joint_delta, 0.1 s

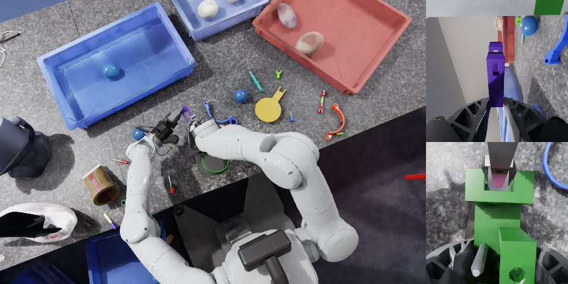R joints 41 -100 -66 -91 -163 28 -23, 437 -13 134, 14 1 -99, 9 -100 0, 44. L joints 28 -63 -5 -43 38 -40 31, 626 26 155, 47 -88 -6, 1 7 -100, 14. Camera 191 77 1257, 22 -10 -97, -41 -91 0

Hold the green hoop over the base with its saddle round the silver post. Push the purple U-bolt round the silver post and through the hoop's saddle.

R500499499500500501501456 L510506495481490512500486
